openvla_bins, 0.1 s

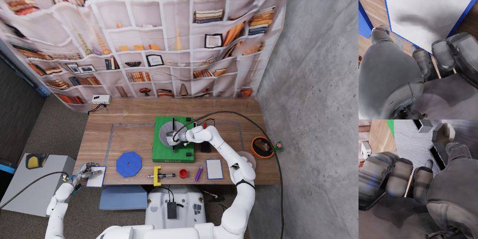R -41 131 1265, -2 -16 99, 100 -1 2, 34, tips -52 -141 232, -48 -182 231, -19 -137 132, 1 -142 128, 18 -151 119. L -568 350 1265, 66 30 69, -59 -37 72, 54, tips -84 133 223, -85 200 223, -42 139 132, -21 145 131, -2 149 119. Camera 1304, 1 -49 -87

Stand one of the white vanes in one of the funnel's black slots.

128 128 128 128 128 128 97 128 128 128 128 128 128 128 128 128 128 128 128 128 128 128 128 131 126 128 128 128 144 128 128 128 128 128 128 128 128 128 128 128 128 128 128 128
